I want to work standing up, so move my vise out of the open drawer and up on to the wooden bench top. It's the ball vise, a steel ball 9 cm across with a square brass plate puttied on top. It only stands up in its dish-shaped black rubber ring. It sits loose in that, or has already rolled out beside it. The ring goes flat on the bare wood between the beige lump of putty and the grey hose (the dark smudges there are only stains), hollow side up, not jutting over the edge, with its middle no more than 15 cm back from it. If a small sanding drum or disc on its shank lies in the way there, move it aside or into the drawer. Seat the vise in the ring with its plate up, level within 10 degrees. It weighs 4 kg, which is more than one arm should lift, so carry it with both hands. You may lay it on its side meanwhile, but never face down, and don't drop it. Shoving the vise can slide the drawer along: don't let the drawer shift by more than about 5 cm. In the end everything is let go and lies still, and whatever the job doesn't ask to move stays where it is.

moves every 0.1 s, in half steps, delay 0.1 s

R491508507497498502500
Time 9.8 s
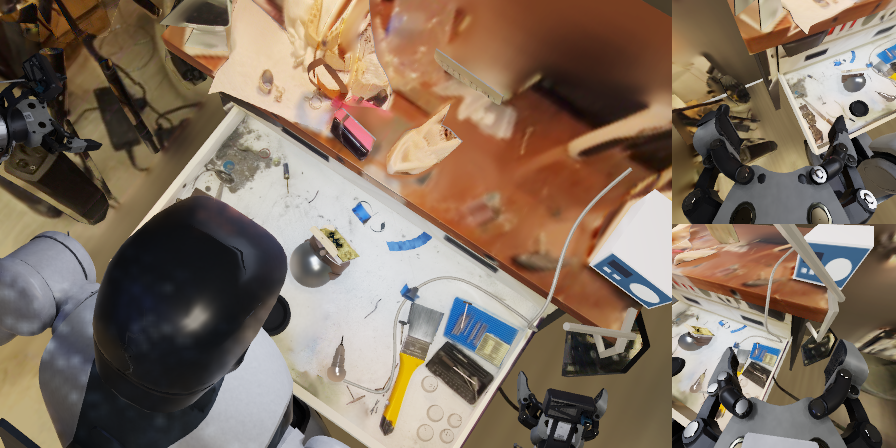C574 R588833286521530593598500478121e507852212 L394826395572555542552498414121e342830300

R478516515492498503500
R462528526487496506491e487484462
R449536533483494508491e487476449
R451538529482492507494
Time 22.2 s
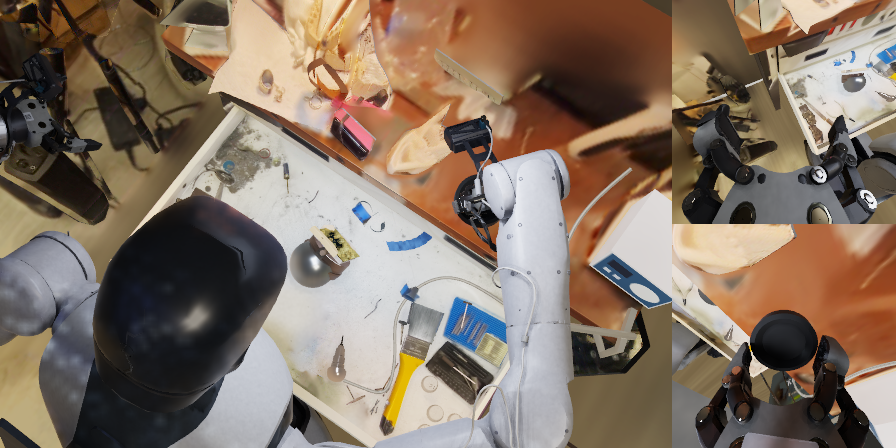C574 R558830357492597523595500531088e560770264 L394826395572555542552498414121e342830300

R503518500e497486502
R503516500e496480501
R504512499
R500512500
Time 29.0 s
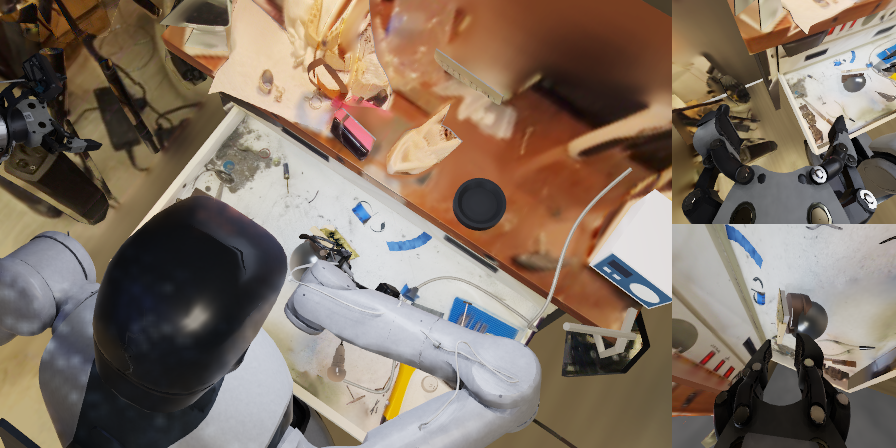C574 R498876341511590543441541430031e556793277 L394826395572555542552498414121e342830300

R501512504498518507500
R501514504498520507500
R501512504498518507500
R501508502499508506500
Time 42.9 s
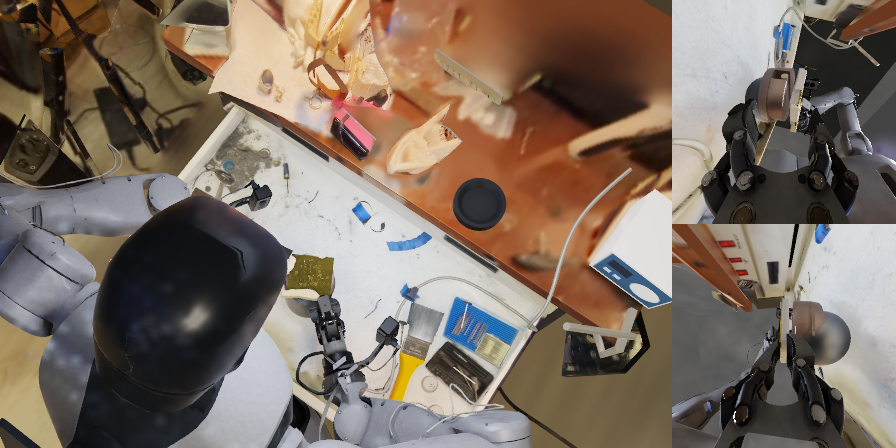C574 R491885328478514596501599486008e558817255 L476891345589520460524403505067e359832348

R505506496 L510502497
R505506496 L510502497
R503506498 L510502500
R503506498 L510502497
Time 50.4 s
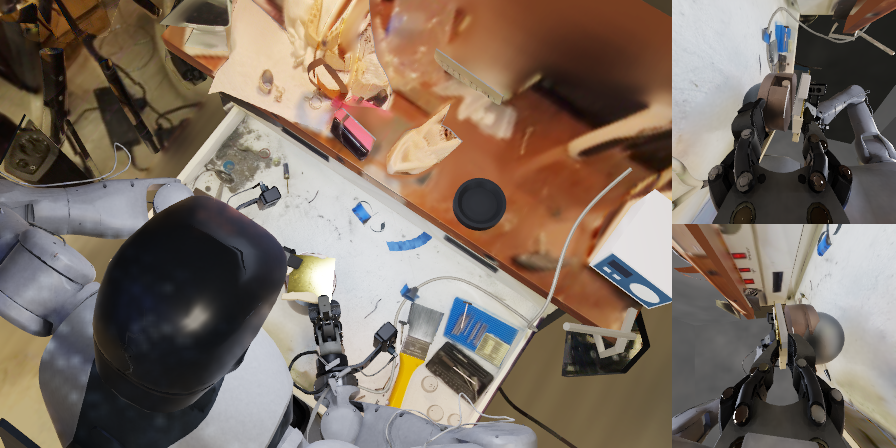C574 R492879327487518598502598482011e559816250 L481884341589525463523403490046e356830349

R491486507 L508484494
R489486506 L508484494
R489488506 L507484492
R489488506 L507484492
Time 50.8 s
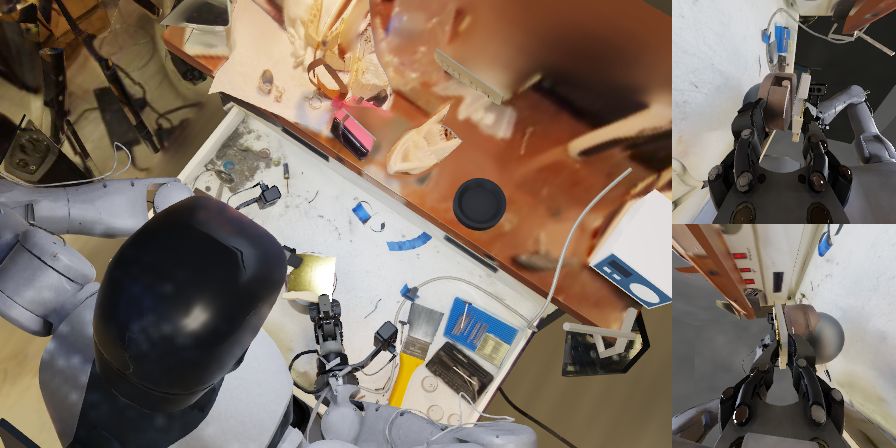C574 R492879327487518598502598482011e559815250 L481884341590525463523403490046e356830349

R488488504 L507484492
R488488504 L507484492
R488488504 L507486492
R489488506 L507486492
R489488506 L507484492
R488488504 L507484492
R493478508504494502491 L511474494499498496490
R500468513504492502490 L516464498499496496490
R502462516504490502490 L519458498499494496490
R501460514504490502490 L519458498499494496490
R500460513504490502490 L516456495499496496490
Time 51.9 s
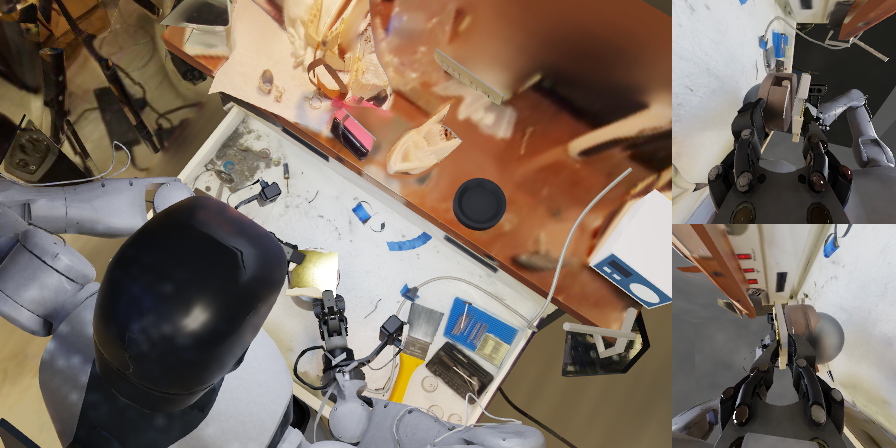C574 R494874329483518597503598482011e561811249 L483880343591526468524403491046e355829350

R500460513504490502490 L516456495498496494490
R501460514504490502490 L517456496499496493490
R500460513504490502490e510474477 L517456496499496493490
R496466511505492503490e505484481 L513462494
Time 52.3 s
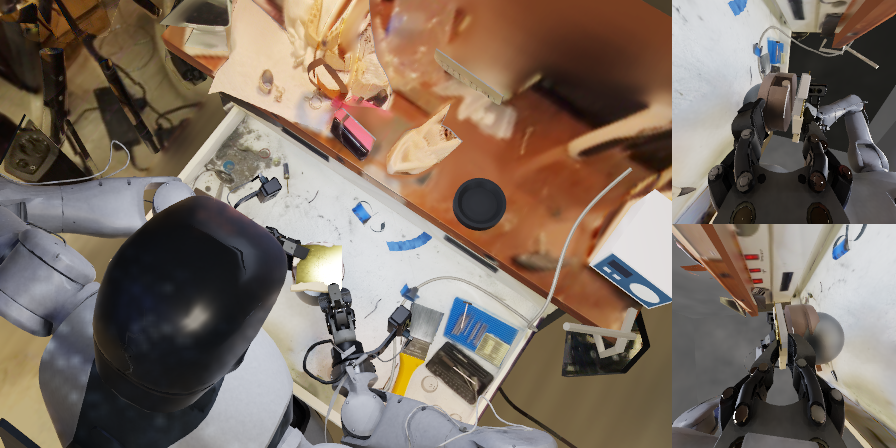C574 R497870331479518596504598482011e563805247 L485875344593525472524403492046e354828350

R497466510505492503490 L512462493499498496490
R497462510504492502491 L515458493499496496490
R500456510504490502491 L516452495499496496490
R499458511504490502491 L516454495498496494490
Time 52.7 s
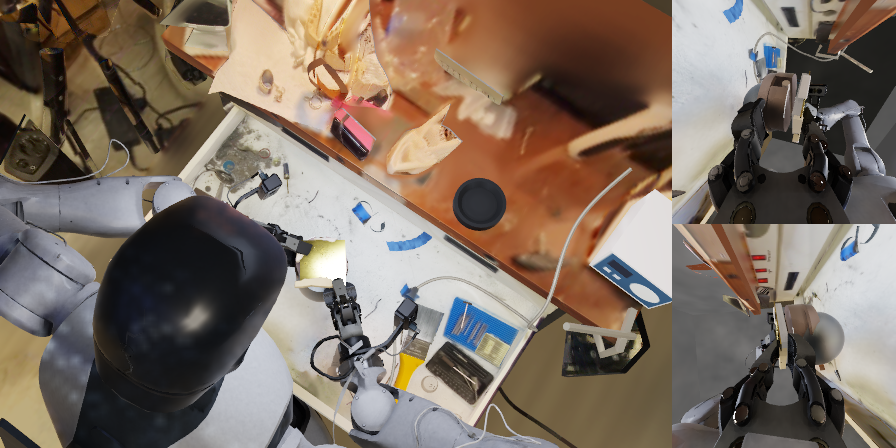C574 R499865332476518595505598483011e564800243 L486871345593526475525403493047e353827350

R499458511504490502491 L515454493499496493490
R500458510505490503491 L515452493501496494490
R500456510505490503491e502478470 L515452493499496496490
R498462507504492502491e500484474 L515456493498498494490
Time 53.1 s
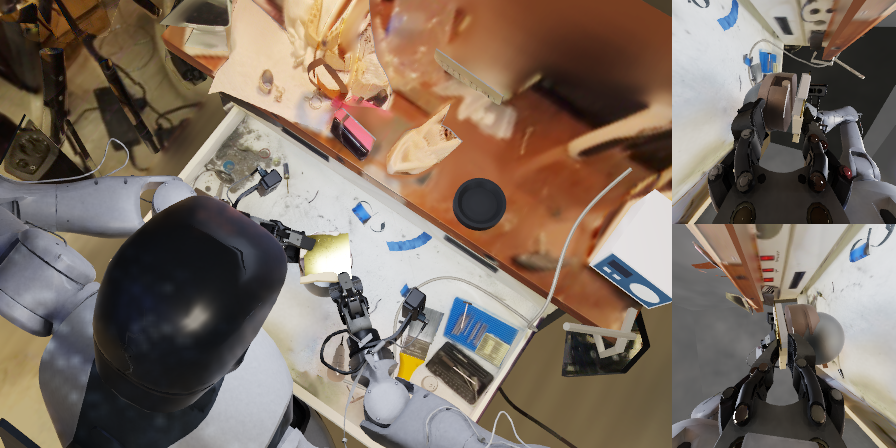C574 R501861334471518594505598483011e565795239 L488866346594526479525403494047e353826350

R498460507504494502491 L515456493499498493490
R499458508504492502491 L515452496501498494490
R499456508505492503491 L515450496501498494490
R499454508505492503491 L516450495501498494490
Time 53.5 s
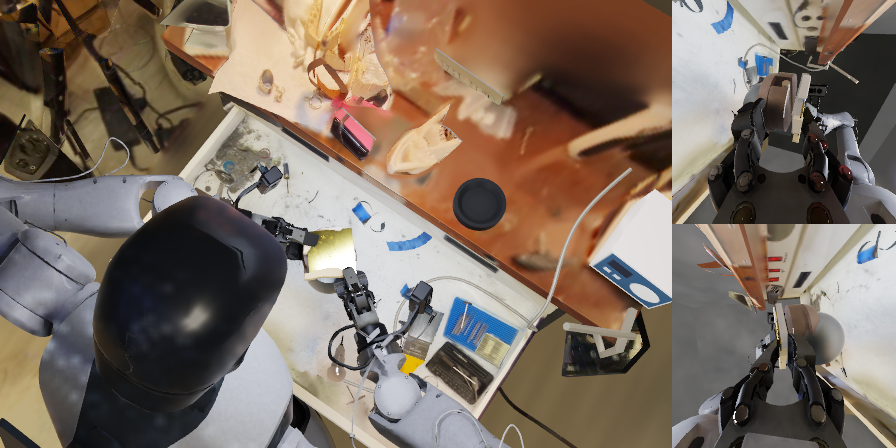C574 R503856335469518593506598483011e565792235 L489862346595526482525403495047e353825350

R501456507504492502491 L516450495501498494490
R501454507504492502491 L516450495502498493490
R499454508504492502491 L515450496502498493490
R497462505504494502491 L513456494501498494490
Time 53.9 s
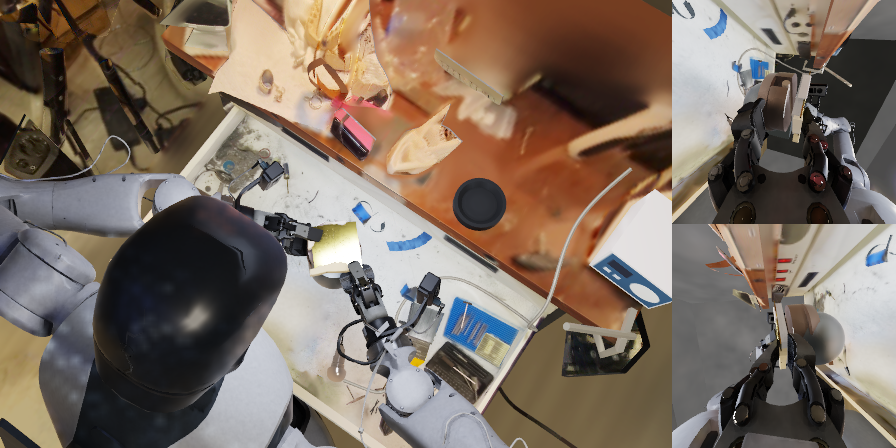C574 R505850336465518592507598483011e565788230 L491856347596526485525403496047e353825351

R497460505505494503491e496498473 L513454494501500494490
R498460504504494505491e493500469 L513454494501500494490
R501454507505494503491 L516448498502498493490
R501452507505494503491 L516446498501498492490
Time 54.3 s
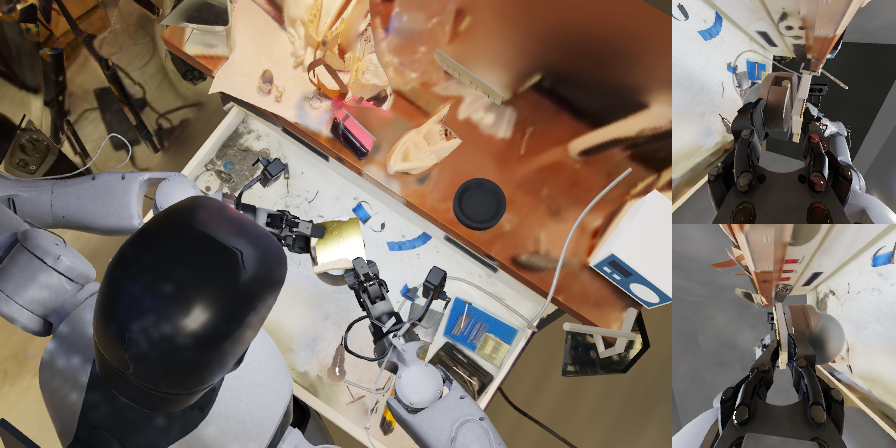C574 R507846337463518591507598483011e564787225 L493852347596526487526404496047e353825352

R502452506504496502491 L517446496501498492490
R502454506504496502491 L517448496501498494490
R503454508505494503491 L516446498501498494490
R499460506507494502491 L514452499502500493490
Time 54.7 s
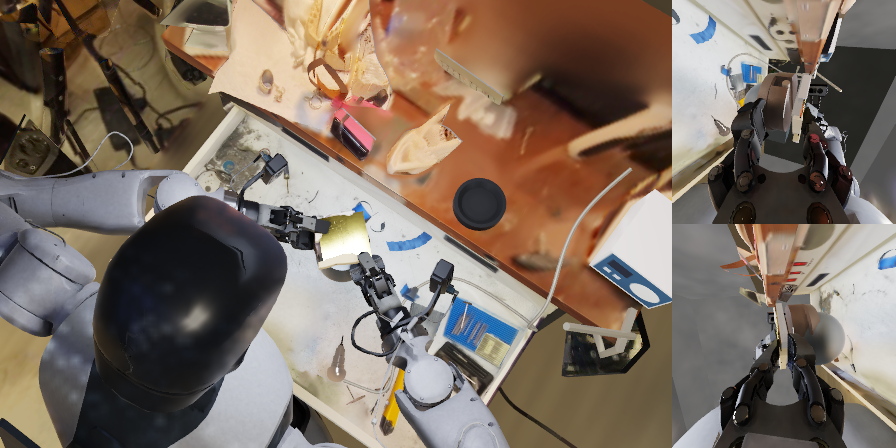C574 R509840338461518590507598483010e563786221 L494846348596526490526404498047e354825352

R501460504506496501491 L516452498502500493490
R501458504 L517452496502500493490
R502454506505496503491 L516448498502500493490
R502452506505496503491 L516446498501500492490
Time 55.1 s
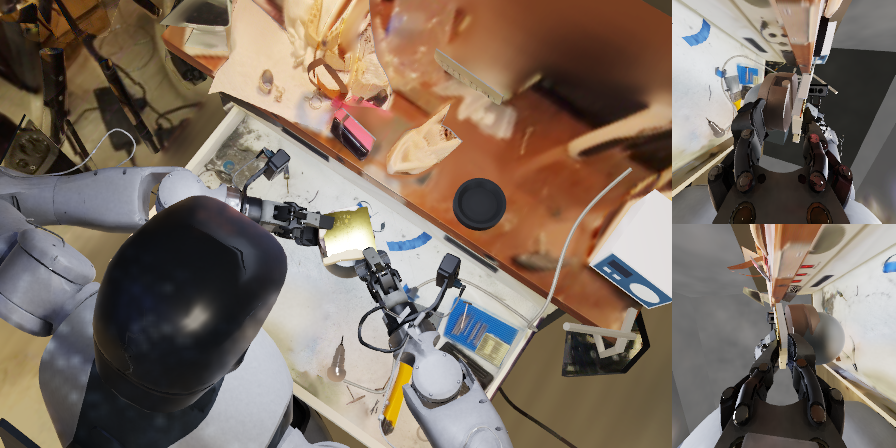C574 R511835338460518590508598484010e562785217 L496841349596526491526404497047e356826353

R504454505504496502491e491508476 L516446498501500492490
R504454505504496502491 L517446496502500493490
R504454505505496503491 L516446498502500493490
R500462503505496503491 L512454496502500493490
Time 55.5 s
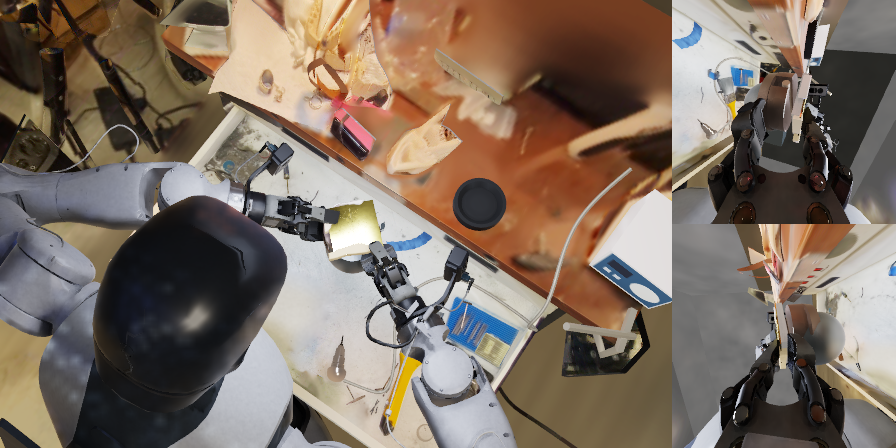C574 R513830339458518589509598484010e560786213 L499836349596526492526403498047e359827354

R501462504505498503491 L515454496502500493490
R502460503 L517452496501500494490
R505454503 L517448496502502493490
R505454503 L517446496502502493490
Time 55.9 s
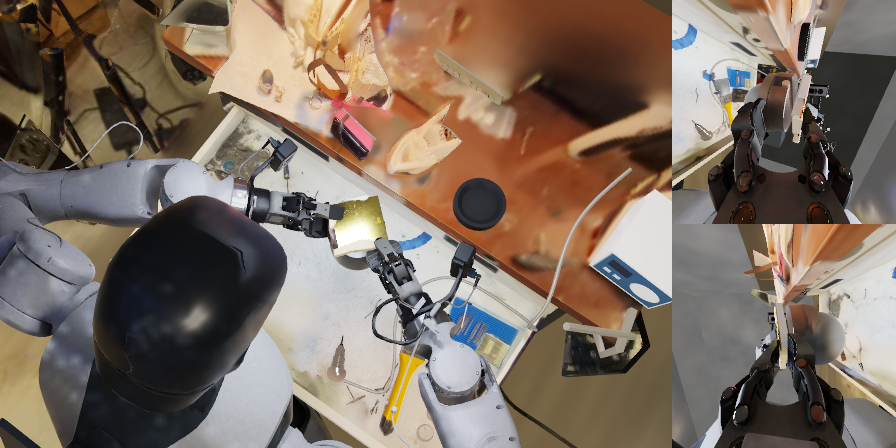C574 R515825340458518589508598484010e559786211 L501831350596526492526404498047e362828356

R504454502 L517448496502502493490
R504456502 L517448496502502493490
R505456503 L516448498502502493490
R502460503 L513454497501502492490
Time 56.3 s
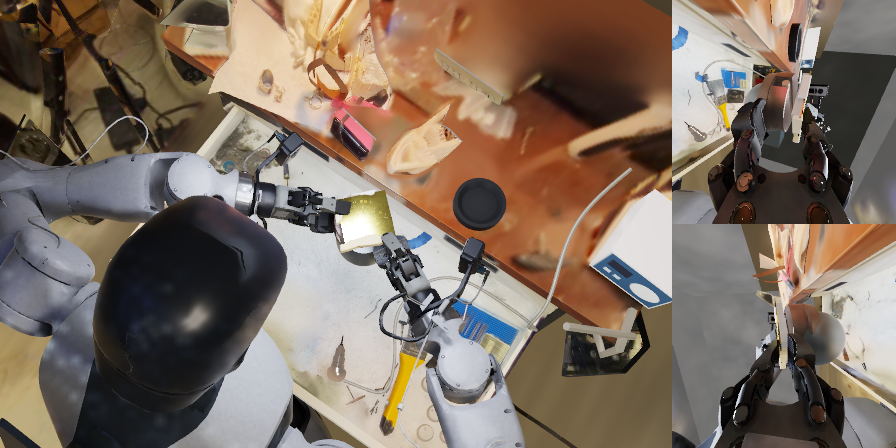C574 R518820340459518589508598484010e558787209 L503826350596526492526404498047e365829357

R502462503 L515454496501502492490
R505462503 L517454496501502494490
R508458504504500502491 L522450498501504494490
R507458502 L522450498502504493490
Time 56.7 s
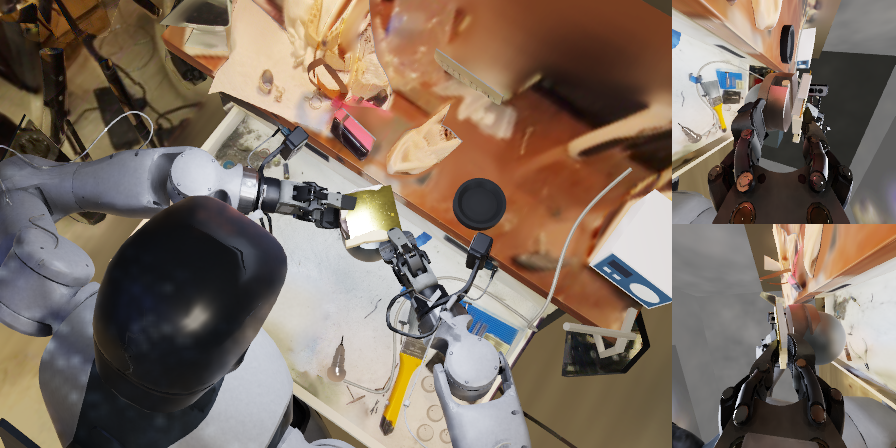C574 R520815341459518589508598484010e558787208 L506821351596526492526404498047e370830359

R507458502504500502491 L519452498502504493490
R507460502 L519452498501504494490
R507458502502500503491 L520452497501504494490
R504464502 L516458498499504493490e522486521
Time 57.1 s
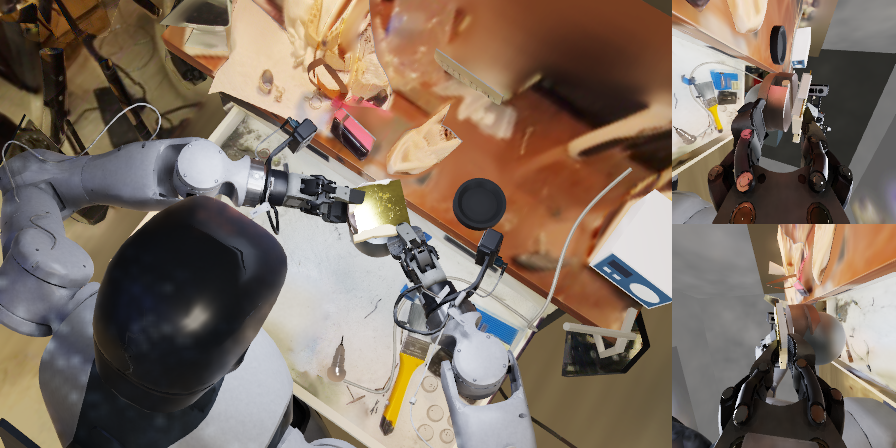C574 R523810341460518590509598484010e557787206 L509816351596526490526404497047e375829362

R506466501505502503491 L519460498499506493490e519480523
R508468501504502505491 L522460498502506493490
R511466501502504503491 L523456500502506493490
R512464503 L524456501501506494490
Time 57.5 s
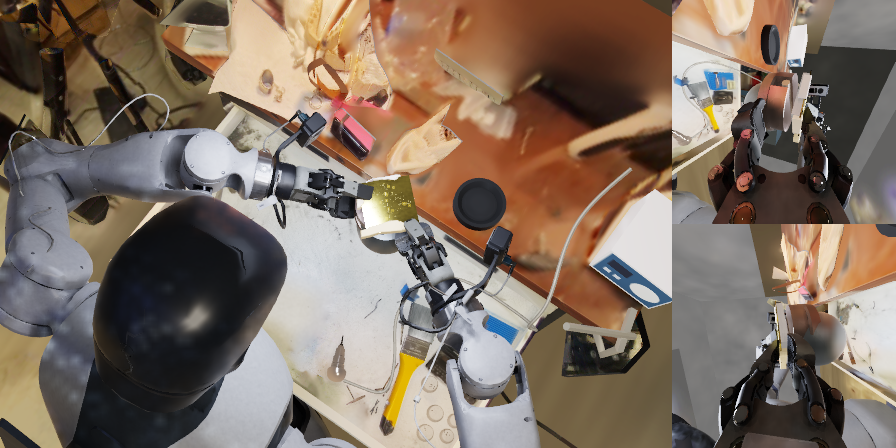C574 R526805342463518591508598484010e556788205 L512812352596526488525403496047e379827366

R512466503504504502491 L526456500501508494490
R512466503505504503491 L526456500501508494490e527472527
R511466501504504505491 L526458500501506494490e524468527
R507468502 L520460499502504493490
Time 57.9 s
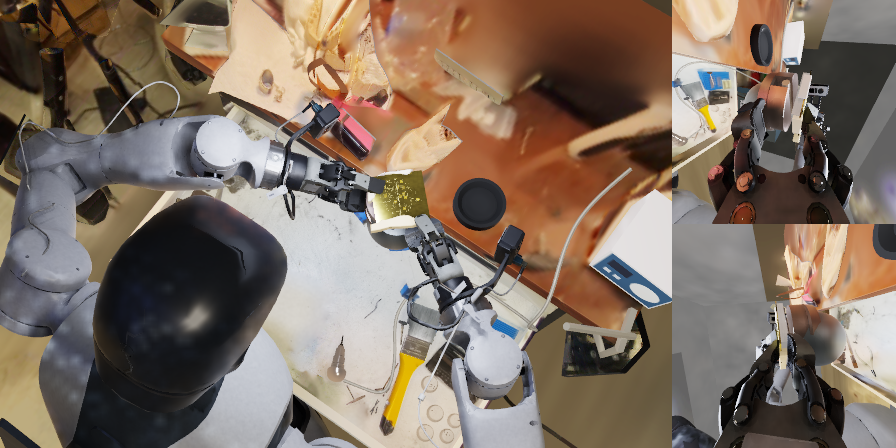C574 R530801342466518593507598484010e556788205 L516808353595526484526404496047e384824369

R510472503504502502491 L521464501502506493490
R514474504504504502491 L527466502501508494490
R517474505502506503491 L531464503501510494490
R517472505502506503491 L531464503502510493490e529470520
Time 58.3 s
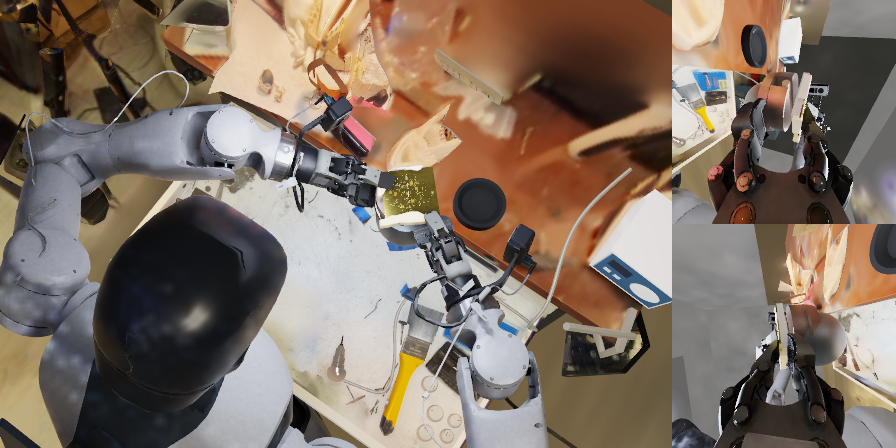C574 R534799343470518594507598484010e556788204 L520805354594526480526404495047e388820372

R515472503504506502491 L530464502502510493490e526468520
R515472503505506503491 L530464502501510494490
R515472503504506505491 L530464502501510494490
R511474504502504503491 L524466501499506493490
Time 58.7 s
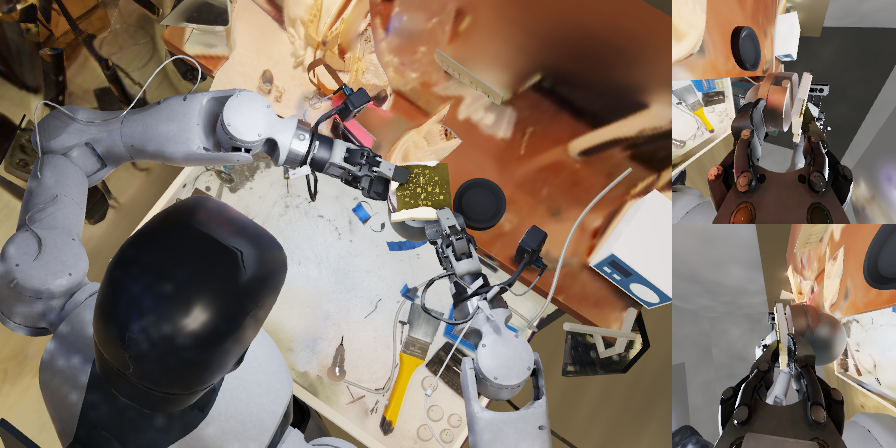C574 R538796343475518595506598483010e556788204 L526803355593526474525404493047e393816375

R512478506504504502491 L526470500499508493490
R515482506504506502491 L530472502501510494490e529476510
R518482506504508502491 L532474505501510494490e533472512
R516482508504508502491 L532474505501510494490
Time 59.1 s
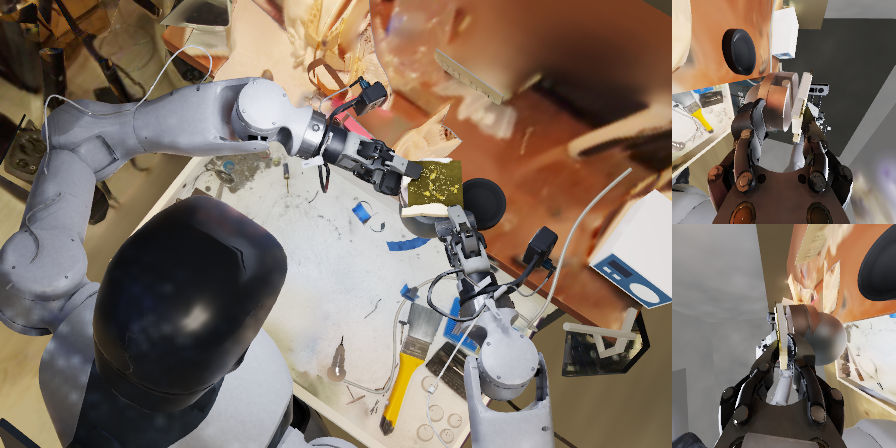C574 R542795344481518597505598483010e556788204 L530802357592526469525403492047e398813377

R517484509504506502491 L534474504501510494490
R519482508505506503491 L534472504502510493490
R516482508505508503491 L532472502502512493490
R511484507504506502491 L526474500501510494490
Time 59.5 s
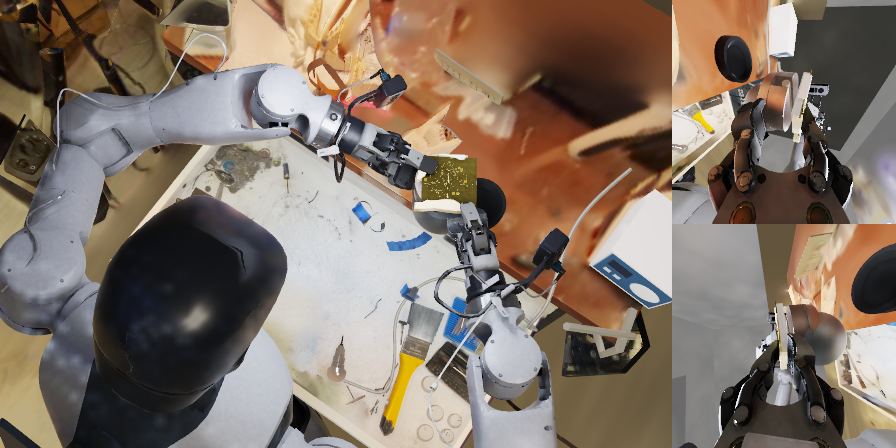C574 R547795345487518598504598483010e556788204 L536801359589526464524403490047e404809378

R511486507504504502491 L526478500499508496490
R515490509504506502491 L528480503501510494490
R516492510504506502491 L531482503501510494490
R516492510504506502491 L531484503499510496490
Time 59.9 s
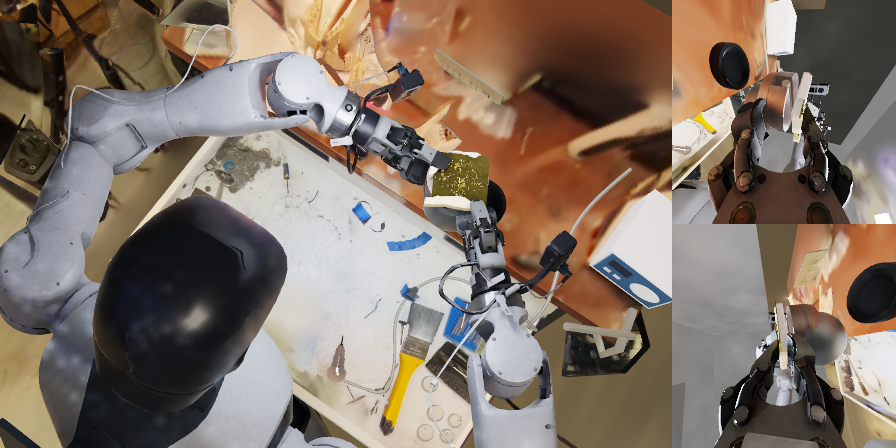C574 R551796346492518598503598482010e556787205 L541802360587526459523403488047e410807378

R516492510504506502491 L532484502499510496490
R516492510505508503491 L532482502499510496490
R516492510507508502491 L530482502501510494490
R512490508506504501491 L526482500501510494490
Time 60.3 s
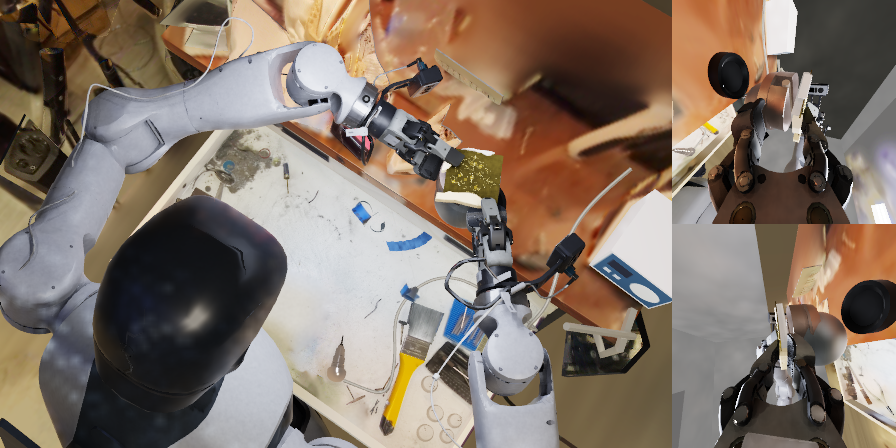C574 R555797347498517598502598483010e557787206 L546803362585525454522403487047e416804377

R509492508504504502492 L524482498499508496490
R507492509 L523484500499506496490
R507492509504504502492 L522484498499506496490
R506492508 L519482498499506496490
